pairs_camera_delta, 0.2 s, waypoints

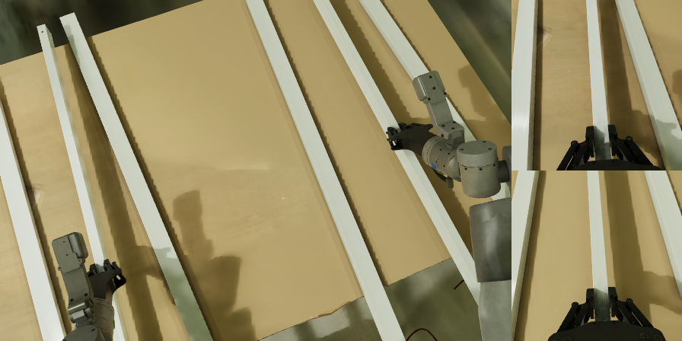R 285 -83 1052, -25 -32 91, 93 -32 15, 18. L -280 175 940, -21 -34 92, 94 -33 10, 18. Camera 1008, 0 -40 -92

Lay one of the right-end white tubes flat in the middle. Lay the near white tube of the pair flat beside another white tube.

R: position x=+0 y=+0 z=+0 grip=-18 | L: position x=+18 y=-20 z=+9 rotation rx=+2.0 ry=+4.6 rz=-2.4 grip=-18
